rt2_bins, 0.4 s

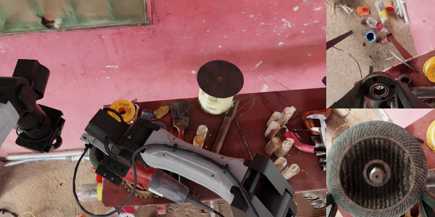R 309 112 99, 23 30 -93, 85 -52 5, 95. L 339 263 170, 6 1 -100, 92 -39 5, 38. Camera 25 1 844, 49 -2 -87, -8 -100 -2

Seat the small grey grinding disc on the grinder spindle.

0 127 128 127 127 130 128 0 128 128 128 128 128 128 184
